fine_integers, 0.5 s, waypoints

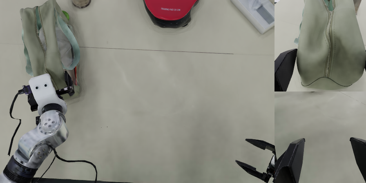R 222 -249 96, 41 88 -26, 91 -42 -1, 55. L 365 251 141, 85 29 -45, 34 -94 4, 78. Camera 86 10 953, 30 2 -95, 7 -100 0
22162,-24853,9561,-17571,-11113,-13364,5469,36528,25116,14054,-25104,-4714,-15652,7829

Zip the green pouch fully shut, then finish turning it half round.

21842,-25032,9361,-17669,-11034,-13243,5602,37707,26968,14025,-23819,-6608,-14796,8339
